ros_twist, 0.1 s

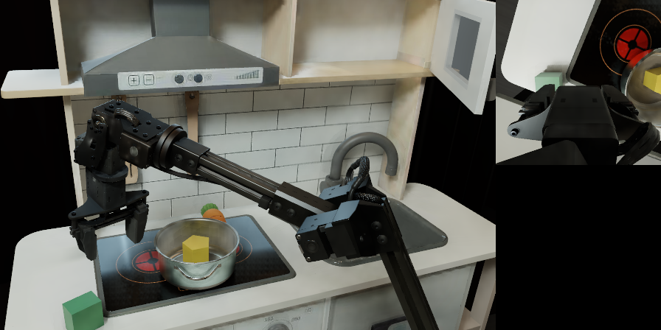R 309 283 105, 11 5 -99, 33 -94 -1, 50. Camera -198 339 417, 83 -39 -39, -41 -91 3

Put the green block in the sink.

twist: {linear: {x: -0.041, y: 0.099, z: -0.018}, angular: {x: 0.03, y: 0.07, z: 0.10}}
gripper: {position: 0.051}
